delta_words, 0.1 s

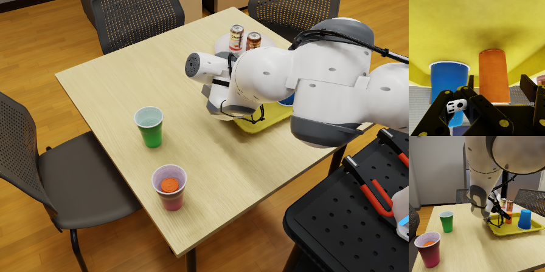R 170 781 929, 61 63 48, -62 -1 79, 70. Camera 836, -1 75 66, 100 1 0

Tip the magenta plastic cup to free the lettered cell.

R left 35 up 49 near 43 tipnear 3 ccw 1 tipleft 4 open 18
